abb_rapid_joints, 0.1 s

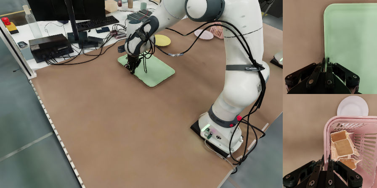R joints 1 2 3 -139 0 141 -81, 478 -498 142, -3 0 -100, 99 -10 -2, 18. L joints 7 34 0 -114 2 148 3, 598 607 19, 0 0 -100, 6 -100 0, 11. Camera -61 1135 766, 47 -46 -76, -63 -77 8
T_ROB_R: MoveAbsJ [1.0,1.8,2.7,-139.2,-0.2,140.7,-81.1], vmax, fine, tool0;
T_ROB_R: g_MoveTo 18.1;
T_ROB_L: MoveAbsJ [7.4,33.6,-0.4,-114.1,1.8,148.0,3.2], vmax, fine, tool0;
T_ROB_L: g_MoveTo 10.8;

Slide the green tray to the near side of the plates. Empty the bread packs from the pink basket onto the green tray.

T_ROB_R: MoveAbsJ [0.9,-4.3,2.8,-139.2,0.3,135.4,-80.9], vmax, fine, tool0;
T_ROB_R: g_MoveTo 0.0;
T_ROB_L: MoveAbsJ [3.8,27.2,-0.4,-122.4,1.9,149.8,-1.0], vmax, fine, tool0;
T_ROB_L: g_MoveTo 0.0;
